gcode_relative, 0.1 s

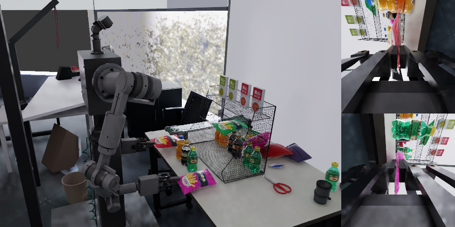R 260 -254 34, 100 0 -6, 6 4 100, 6. L 257 143 65, 100 0 -10, -10 0 -100, 4. Camera -236 -1394 862, 35 87 -34, 93 -38 0

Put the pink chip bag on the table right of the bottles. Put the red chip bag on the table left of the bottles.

T1 G91 G1 X1.5 Y-0.2 Z-4.3 A0.2 B-0.1 C0.0 S3.2
T2 G91 G1 X2.2 Y-0.3 Z-9.3 A-0.2 B-0.3 C-0.1 S2.7
